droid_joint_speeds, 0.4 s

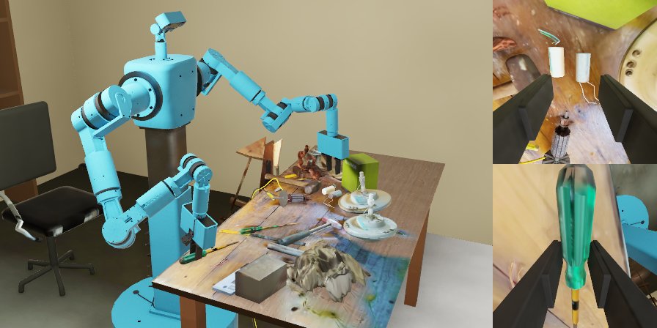R joints 122 -67 53 111 55 -120 -3, 301 -383 30, -16 11 -98, -83 52 20, 23. L joints -142 -88 139 -69 -33 105 -100, 616 290 123, 7 8 -99, 83 -56 1, 41. Camera 947 -1678 864, -32 88 -34, 94 34 0

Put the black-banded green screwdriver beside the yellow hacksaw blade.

[0.00, -0.01, -0.01, -0.02, -0.01, 0.01, -0.01, 0.84, 0.00, 0.00, 0.00, 0.00, 0.00, 0.00, 0.00, 0.42]
